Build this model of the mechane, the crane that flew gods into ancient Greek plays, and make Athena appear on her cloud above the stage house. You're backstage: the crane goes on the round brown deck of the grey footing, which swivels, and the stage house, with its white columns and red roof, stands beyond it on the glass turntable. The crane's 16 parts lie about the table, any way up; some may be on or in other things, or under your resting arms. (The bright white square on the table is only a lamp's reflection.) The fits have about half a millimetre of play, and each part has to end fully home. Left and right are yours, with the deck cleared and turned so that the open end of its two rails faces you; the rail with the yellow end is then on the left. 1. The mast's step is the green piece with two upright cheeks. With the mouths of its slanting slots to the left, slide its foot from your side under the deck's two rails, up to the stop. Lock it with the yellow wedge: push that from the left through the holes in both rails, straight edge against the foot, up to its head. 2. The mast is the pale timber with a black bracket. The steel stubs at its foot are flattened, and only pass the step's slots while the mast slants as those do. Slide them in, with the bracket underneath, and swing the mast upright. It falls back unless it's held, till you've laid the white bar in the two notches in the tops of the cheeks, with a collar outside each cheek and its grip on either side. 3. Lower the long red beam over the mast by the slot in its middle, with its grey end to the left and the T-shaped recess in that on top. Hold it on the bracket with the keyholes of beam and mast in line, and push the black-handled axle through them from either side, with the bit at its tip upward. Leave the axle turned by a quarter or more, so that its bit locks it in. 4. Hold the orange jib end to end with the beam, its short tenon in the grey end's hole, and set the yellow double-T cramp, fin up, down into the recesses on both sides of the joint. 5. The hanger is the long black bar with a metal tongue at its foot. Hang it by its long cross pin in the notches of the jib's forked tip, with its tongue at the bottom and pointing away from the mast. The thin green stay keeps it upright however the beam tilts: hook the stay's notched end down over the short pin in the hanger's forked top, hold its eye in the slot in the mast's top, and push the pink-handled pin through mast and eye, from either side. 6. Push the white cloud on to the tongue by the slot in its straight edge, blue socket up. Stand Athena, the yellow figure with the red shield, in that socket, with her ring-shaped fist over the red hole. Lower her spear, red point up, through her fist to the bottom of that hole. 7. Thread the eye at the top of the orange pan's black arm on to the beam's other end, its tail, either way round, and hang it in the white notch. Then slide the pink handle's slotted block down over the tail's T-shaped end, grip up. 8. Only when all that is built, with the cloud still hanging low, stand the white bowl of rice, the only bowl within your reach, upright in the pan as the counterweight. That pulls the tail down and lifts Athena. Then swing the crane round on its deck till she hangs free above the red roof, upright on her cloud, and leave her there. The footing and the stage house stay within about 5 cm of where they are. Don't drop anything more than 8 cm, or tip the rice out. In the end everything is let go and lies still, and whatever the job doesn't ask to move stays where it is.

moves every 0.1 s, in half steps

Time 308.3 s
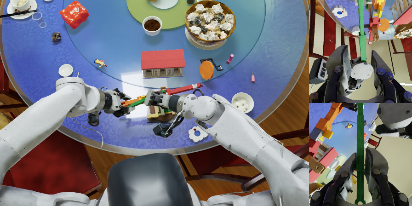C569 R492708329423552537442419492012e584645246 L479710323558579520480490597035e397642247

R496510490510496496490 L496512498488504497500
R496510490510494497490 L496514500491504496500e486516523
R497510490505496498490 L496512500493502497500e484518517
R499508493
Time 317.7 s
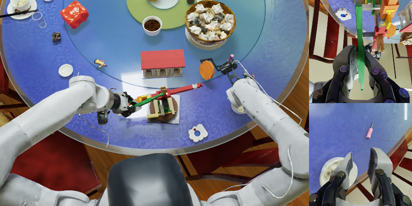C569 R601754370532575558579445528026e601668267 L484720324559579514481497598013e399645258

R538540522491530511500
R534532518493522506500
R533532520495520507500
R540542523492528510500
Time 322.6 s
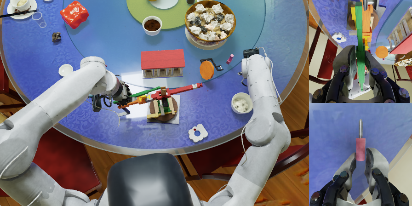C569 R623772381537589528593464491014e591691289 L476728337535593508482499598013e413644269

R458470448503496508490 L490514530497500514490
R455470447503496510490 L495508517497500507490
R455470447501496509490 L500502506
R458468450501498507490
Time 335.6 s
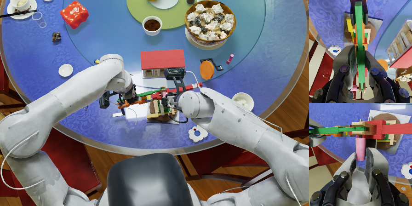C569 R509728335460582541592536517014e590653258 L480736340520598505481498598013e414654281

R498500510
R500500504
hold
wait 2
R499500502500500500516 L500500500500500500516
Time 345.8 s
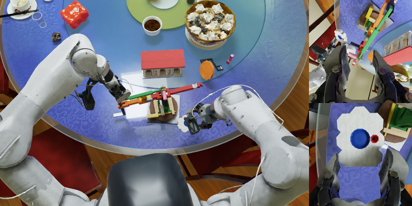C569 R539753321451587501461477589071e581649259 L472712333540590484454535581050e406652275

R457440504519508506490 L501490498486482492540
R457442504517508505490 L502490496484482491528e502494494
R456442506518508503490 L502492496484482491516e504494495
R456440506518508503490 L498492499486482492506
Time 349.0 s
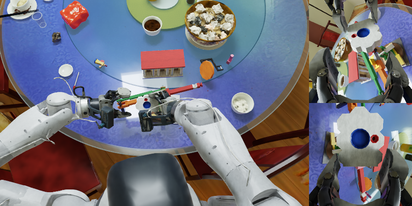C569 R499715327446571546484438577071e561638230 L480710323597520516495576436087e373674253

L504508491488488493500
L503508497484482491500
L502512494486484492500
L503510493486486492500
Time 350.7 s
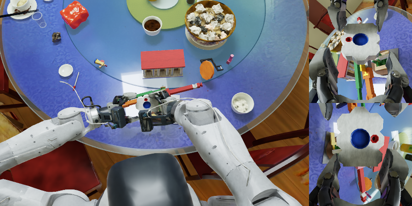C569 R499715327446571546484438577071e561638230 L488714323594514532517562423087e372677255

L513504505
L513502505
L507502503
L507502503
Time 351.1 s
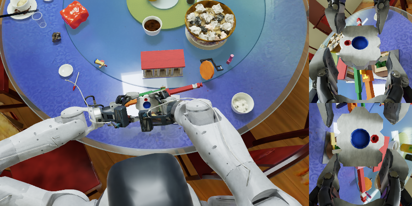C569 R499715327446571546484438577071e561638230 L490714324594514531516562423087e374676258

L508502506
L513502505
L507500503502498501460
L502500501502500501460e497508501
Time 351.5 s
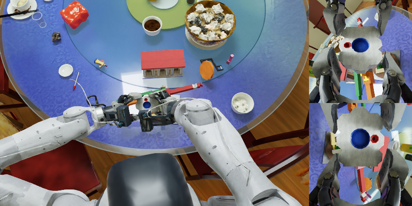C569 R499715327446571546484438577071e561638230 L491715325594514532517562424072e375675259

L500500500500500500460
L500500500500500500460
L500500500500500500460
L500500500500500500460
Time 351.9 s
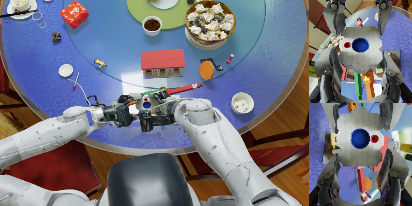C569 R499715327446571546484438577071e561638230 L491715325594514532517562424070e375676259

hold
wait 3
R500500500500500500516
R500500500500500500516
R500500500500500500514
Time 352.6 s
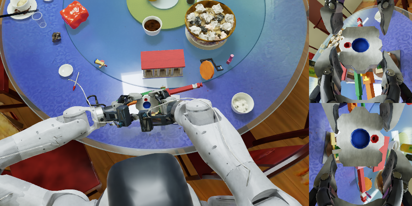C569 R499715327446571546484438577083e561638230 L491715325594514532517562424070e375676259

hold
hold
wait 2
R513486490
R523470481
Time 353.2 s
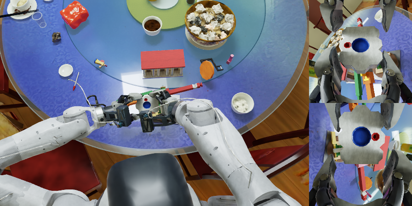C569 R500713325447571546484438577085e562638229 L491715325594514532517562424070e375676259

R526460478
R526462478
R527462476
R527462476
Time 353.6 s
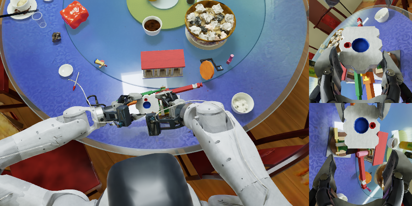C569 R506706321447571546484438577085e566639221 L491715325594514532517562424070e375676259

R516476487
R506490496
hold
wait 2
R498494484496498509500 L481506477494500500490
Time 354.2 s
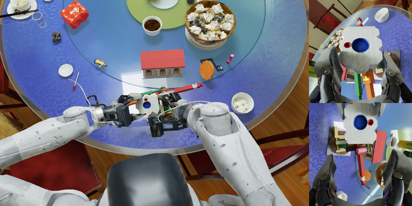C569 R507704319446570546484438577085e569640218 L491715324594515532517562423070e374677258

R496488472494498519500 L462512456486500498490
R496484468493498523500 L452514448484500498490
R498490480497498514500 L470506468490500498490
R498492480497498514460 L468510474488498497490
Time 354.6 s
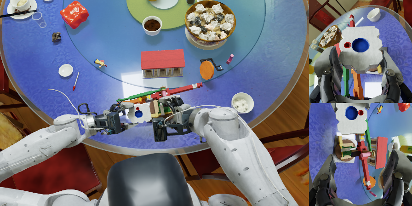C569 R506701314436565542491439579079e574641216 L483717316594517530517554417070e367685246

R494490472494498519460 L454522464484500498490
R494488467493498523460 L447524461482498497490
R498492480495498513460 L468512478490498498490
R489510489495500513460e525506508 L467518491491498496490
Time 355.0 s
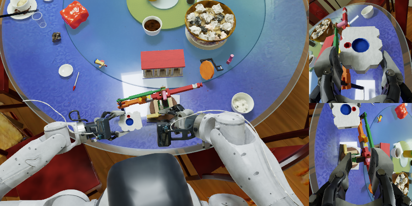C569 R505700309428558539497442581019e580643214 L475722309594519528517545412070e364698233

R477522488494500519472e527506520 L454536492484500498490
R473536482491498522491 L441546497480498496490
R482524486492498514500 L462528502488498497490e501510477
R479536494493502512500 L464532509486498498490e501494492
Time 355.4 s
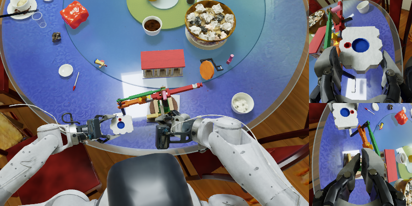C569 R501704307422550537504445583000e584644219 L466729308594521526518535408070e364704226

R469546502493504517500 L456542508483500499490
R463566496489502515500 L445552514481498499490
R476544496492500510500 L464536509487498499490
R477546499493500506500e500500554 L468538515489498500490
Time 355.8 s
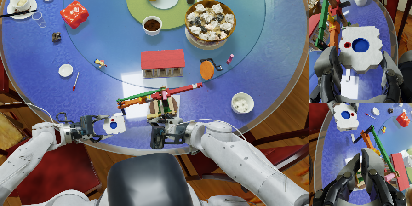C569 R495713308418544537511449585000e583643229 L458736310595522524518525405070e364703227

R472550510496504509500 L460546518486500498490
R465564505494504510500 L452558523481498499490
R478546502494502504500 L468540515488498502490
R479546504495502502500 L472540521490500503490
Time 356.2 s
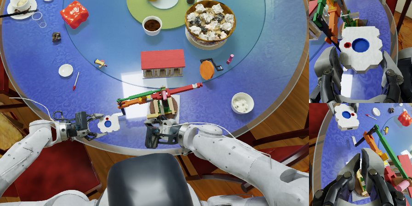C569 R490723310417540538516451586000e580643242 L450744314595523522519516403070e364698233

R472550516498506506500 L469546533487500499490
R468564515495506507500 L460560540484500502490
R478544506 L473542524490500503490e509488547
R480542511497502503500e488522562 L476542527492498503490e510500543
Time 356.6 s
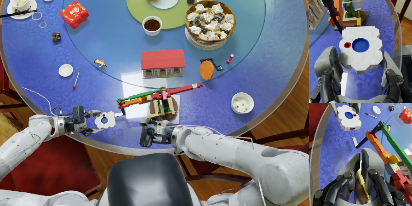C569 R485732313417537541521452585000e575646257 L445753320595525520519509402069e366692246

R476548527498504504500e482532575 L471544538490498498490
R472560527497506503500 L467554545487500499490
R481540516 L476540527492500503490
R480540518497504501500 L480544522495500502490
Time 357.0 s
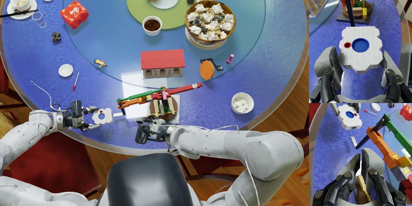C569 R480741318418536544525453585000e571652270 L440761327595525519519503402069e370692258

R477548534500506500500 L479554526494500500490
R475560535500506500500 L475568529490500503490
R476558538499506502500 L482560517495500502490
R476560538497506501500 L491552505
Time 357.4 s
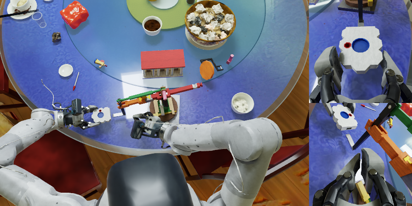C569 R476752326419535548529453583000e565660281 L436772331595525518519499402069e375696268

R477554536500508500500 L496546498
R483534521 L498530499
R487528516e495532524 L498512499e498512499
R488526519500504500500e495532524 Le496506494
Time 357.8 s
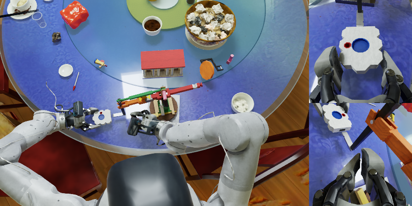C569 R473759330421535550531453582000e561667287 L436777331595526518519499402069e376699270

R490526520
R488522513
R493518512500502500500
R494514510
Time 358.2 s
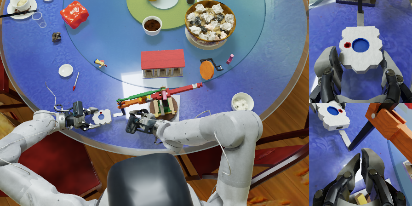C569 R471763333422535552533453582000e559672290 L436777331595526518519499402069e376699270

R494512508
R494512508500502500500
R496512509
R494512508500502500500
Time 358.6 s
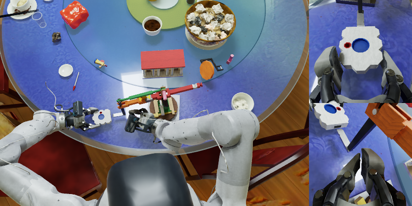C569 R470765335422535553534453581000e558674292 L436777331595526518519499402069e376699269

R495508507
R497506501
R499502502
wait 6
R496502500 L504500500
